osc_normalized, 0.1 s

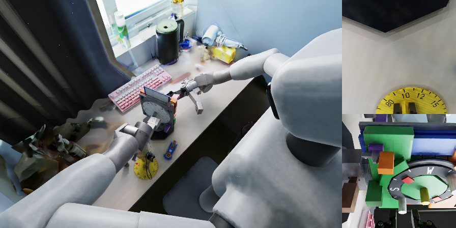R 468 -47 105, 21 98 2, 0 -2 100, 21. L 334 175 18, 0 0 -100, -90 -44 0, 11. Camera 91 256 798, 37 -36 -85, -69 -72 0

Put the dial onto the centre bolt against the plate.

[0.000, 0.000, 0.000, 0.000, 0.000, 0.000, 0.40, 0.000, 0.000, 0.031, -0.005, -0.004, 0.001, 1.00]
